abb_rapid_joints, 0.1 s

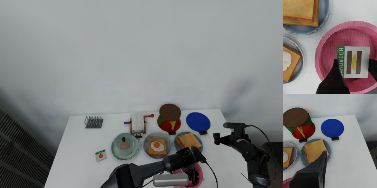R joints -25 52 -49 18 46 -26, 262 -364 266, 71 -9 -70, -11 -99 1, 98. L joints -72 123 -109 3 66 -9, 159 -169 128, 10 -21 -97, -91 -42 0, 59. Camera -101 59 959, 70 -2 -71, -5 -100 -2
T_ROB_R: MoveAbsJ [-25.2,52.2,-48.5,18.4,46.4,-26.1], vmax, fine, tool0;
T_ROB_R: g_MoveTo 97.8;
T_ROB_L: MoveAbsJ [-72.4,122.6,-109.3,3.4,66.5,-8.8], vmax, fine, tool0;
T_ROB_L: g_MoveTo 59.1;

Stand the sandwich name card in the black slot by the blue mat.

T_ROB_R: g_MoveTo 98.9;
T_ROB_L: MoveAbsJ [-72.8,121.3,-110.1,3.3,67.1,-8.5], vmax, fine, tool0;
T_ROB_L: g_MoveTo 17.9;
